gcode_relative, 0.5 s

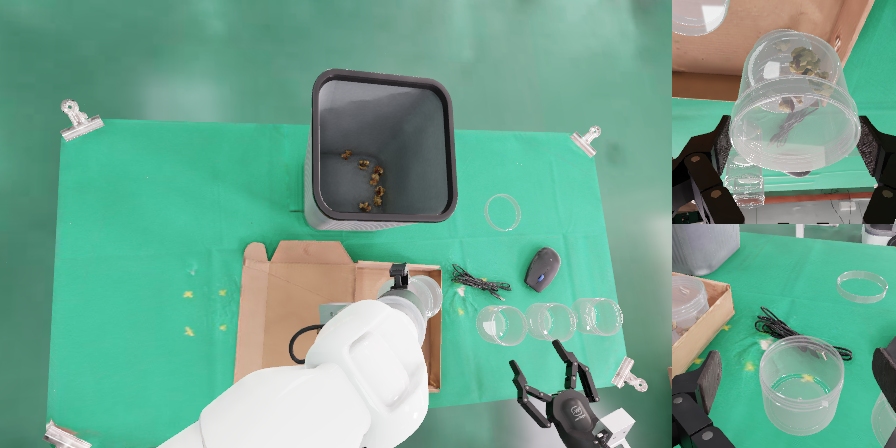R 334 -333 119, 91 27 -31, 28 -96 0, 97. L 436 -71 170, 8 -44 -90, 100 5 6, 83. Camera 459 197 850, 16 -22 -96, -6 -98 21

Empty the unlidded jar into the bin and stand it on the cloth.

T1 G91 G1 X13.5 Y30.1 Z22.0 A-3.0 B2.0 C16.3 S97.1
T2 G91 G1 X-11.8 Y-10.7 Z16.6 A-2.8 B-4.3 C-13.6 S65.9
